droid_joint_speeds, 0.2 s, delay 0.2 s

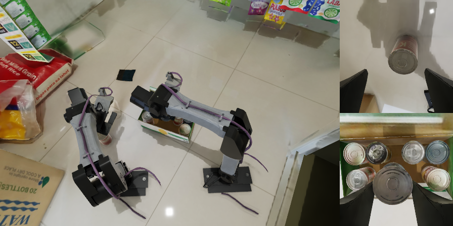R joints 59 100 95 -74 41 81, 253 28 187, 63 -22 -74, -41 -91 -8, 53. L joints 25 66 55 -58 7 47, 206 333 130, 37 4 -93, -35 -92 -18, 83. Camera -158 19 900, 48 0 -88, -3 -100 -2

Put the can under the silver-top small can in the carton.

[-0.01, 0.22, -0.18, 0.20, -0.02, -0.05, 0.55, 0.00, 0.40, 0.00, 0.01, 0.00, 0.00, 0.05]
